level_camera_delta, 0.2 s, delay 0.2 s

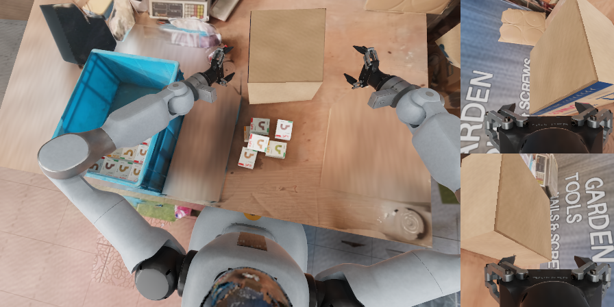R 372 739 545, -35 41 84, -1 -90 43, 101. L -40 762 587, 59 35 73, 0 90 -44, 102. Camera 1059, -7 96 27, 100 7 0

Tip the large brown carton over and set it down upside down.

done
